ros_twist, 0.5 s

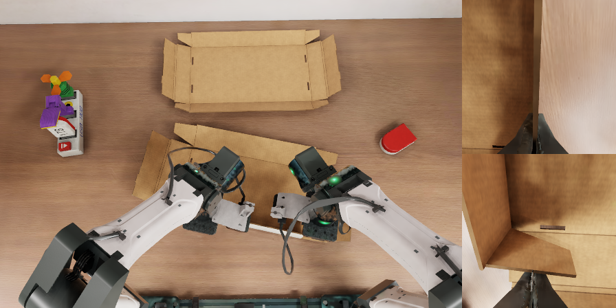R 182 -145 50, -4 -1 -100, 98 -22 -4, 0. L 205 95 39, 1 1 -100, -98 22 -1, 3. Camera 33 30 886, 35 1 -94, -1 -100 -1

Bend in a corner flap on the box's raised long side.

right_twist: {linear: {x: 0.041, y: -0.006, z: 0.077}, angular: {x: 0.03, y: 0.03, z: -0.01}}
right_gripper: {position: 0.029}
left_twist: {linear: {x: 0.000, y: 0.000, z: 0.000}, angular: {x: 0.00, y: 0.00, z: 0.00}}
left_gripper: {position: 0.000}
